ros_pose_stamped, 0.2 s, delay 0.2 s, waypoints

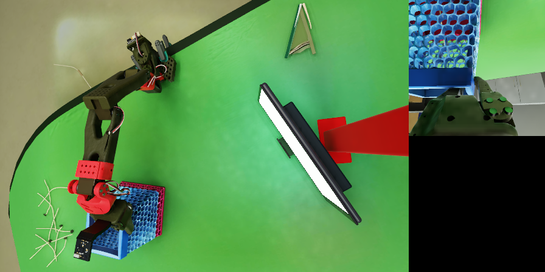R 331 -141 135, 63 -29 -72, 43 90 2, 9. Camera 275 195 557, -15 -25 -96, 35 89 -29
pose: {position: {x: 0.3311, y: -0.1407, z: 0.1347}, orientation: {x: 0.209, y: 0.904, z: -0.074, w: 0.366}}
gripper: {position: 0.0090}

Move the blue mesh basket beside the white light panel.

pose: {position: {x: 0.3322, y: -0.1140, z: 0.1596}, orientation: {x: 0.210, y: 0.903, z: -0.074, w: 0.367}}
gripper: {position: 0.0000}
